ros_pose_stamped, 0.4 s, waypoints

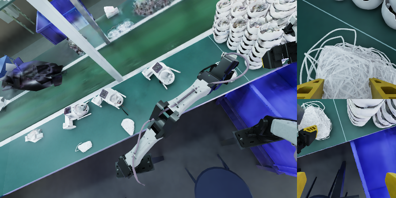R 212 -398 242, 37 -5 -93, -16 -99 -1, 93. L 339 -288 55, 49 -53 -69, -74 -67 -1, 45. Camera 6 6 719, 43 18 -89, -22 -93 -29
right_pose: {position: {x: 0.2123, y: -0.3980, z: 0.2420}, orientation: {x: 0.978, y: -0.082, z: 0.190, w: 0.011}}
right_gripper: {position: 0.0930}
left_pose: {position: {x: 0.3389, y: -0.2877, z: 0.0551}, orientation: {x: 0.837, y: -0.376, z: 0.364, w: 0.155}}
left_gripper: {position: 0.0446}

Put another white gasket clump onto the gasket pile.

right_pose: {position: {x: 0.2084, y: -0.4034, z: 0.2479}, orientation: {x: 0.978, y: -0.074, z: 0.195, w: 0.015}}
right_gripper: {position: 0.0940}
left_pose: {position: {x: 0.3425, y: -0.2976, z: 0.0701}, orientation: {x: 0.826, y: -0.372, z: 0.387, w: 0.173}}
left_gripper: {position: 0.0004}
